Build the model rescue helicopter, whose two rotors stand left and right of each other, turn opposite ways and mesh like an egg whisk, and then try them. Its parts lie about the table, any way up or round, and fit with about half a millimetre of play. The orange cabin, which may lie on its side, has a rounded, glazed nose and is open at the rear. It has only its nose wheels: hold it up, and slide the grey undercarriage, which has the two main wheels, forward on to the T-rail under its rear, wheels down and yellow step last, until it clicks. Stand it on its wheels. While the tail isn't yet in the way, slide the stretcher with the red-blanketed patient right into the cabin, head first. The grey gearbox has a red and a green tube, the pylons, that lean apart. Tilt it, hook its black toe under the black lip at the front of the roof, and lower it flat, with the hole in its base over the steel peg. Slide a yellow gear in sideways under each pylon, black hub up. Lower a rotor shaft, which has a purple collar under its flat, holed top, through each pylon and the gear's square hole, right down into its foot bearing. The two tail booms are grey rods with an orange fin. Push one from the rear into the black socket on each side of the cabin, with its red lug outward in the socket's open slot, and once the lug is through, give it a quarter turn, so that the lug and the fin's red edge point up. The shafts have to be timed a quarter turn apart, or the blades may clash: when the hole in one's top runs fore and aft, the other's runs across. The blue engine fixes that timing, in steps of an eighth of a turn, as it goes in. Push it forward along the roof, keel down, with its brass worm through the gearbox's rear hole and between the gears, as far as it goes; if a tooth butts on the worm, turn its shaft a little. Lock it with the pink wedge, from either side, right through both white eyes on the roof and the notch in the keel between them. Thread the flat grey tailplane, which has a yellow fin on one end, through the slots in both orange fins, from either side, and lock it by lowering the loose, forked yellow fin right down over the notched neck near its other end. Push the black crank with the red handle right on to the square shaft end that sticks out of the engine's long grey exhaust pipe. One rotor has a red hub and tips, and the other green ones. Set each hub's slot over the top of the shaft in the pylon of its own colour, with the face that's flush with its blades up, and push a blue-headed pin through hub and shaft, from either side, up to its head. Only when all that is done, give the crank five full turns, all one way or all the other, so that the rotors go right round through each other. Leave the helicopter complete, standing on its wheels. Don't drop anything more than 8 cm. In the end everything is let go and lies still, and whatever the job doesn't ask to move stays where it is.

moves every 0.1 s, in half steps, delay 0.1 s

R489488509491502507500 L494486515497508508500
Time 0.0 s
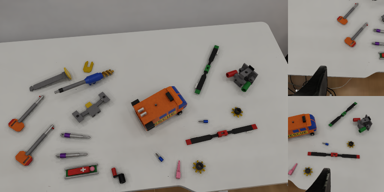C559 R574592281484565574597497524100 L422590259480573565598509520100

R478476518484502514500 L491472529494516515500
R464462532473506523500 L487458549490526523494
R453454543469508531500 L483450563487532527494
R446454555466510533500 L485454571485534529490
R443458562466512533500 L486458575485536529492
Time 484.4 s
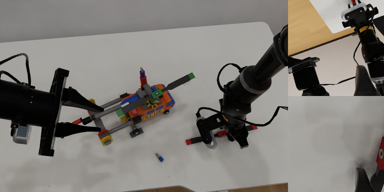C559 R568682321523597507480498598036 L478611299581558505513474596030

R504502502
R504500502
R504500502
R504500502
hold
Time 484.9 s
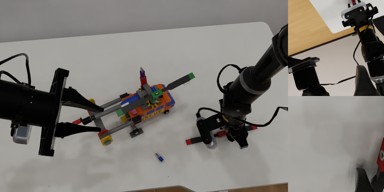C559 R568683322523597507481498598036 L478611299581558505513474596030

hold
hold
hold
R500500500500500502465
R500500500500500500465
R500500500500500500480
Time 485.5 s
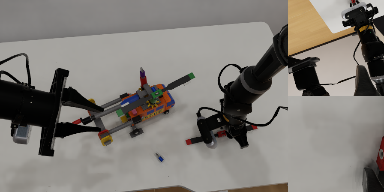C559 R568683322522597507481497598007 L478611299581558505513474596030

R500500498500500500494
R500500500500500500494
R500500498500500500494
R500482498
R502466498
R502450496
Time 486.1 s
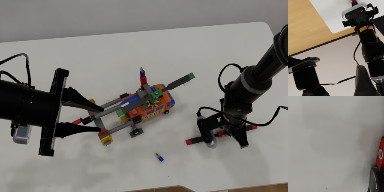C559 R568680323521597508481496598007 L478611299581558505513474596030

R503442494
R505458492
R505476490
R505488492
R507492493
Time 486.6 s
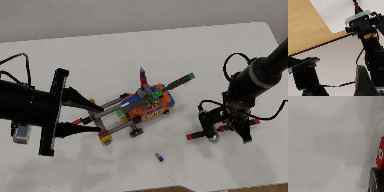C559 R568675323521597508481496598007 L478611299581558505513474596030

R507494493
R505494492
R505494494
R502496496
hold
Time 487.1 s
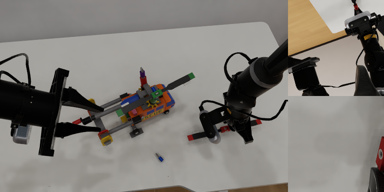C559 R568674322522597507482497598007 L478611299581558505513474596030

hold
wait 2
R490474503506500503494
R480450502509500507494
R451432507518500520494
R427428508523502531494
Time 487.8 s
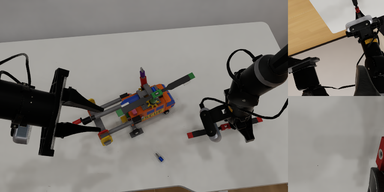C559 R566667322519597511482492598007 L478611299581558505513474596030

R407436508524502539494
R394442509523502545494
R397448505522502544494
R403452504518502544494
R423462502514502536494
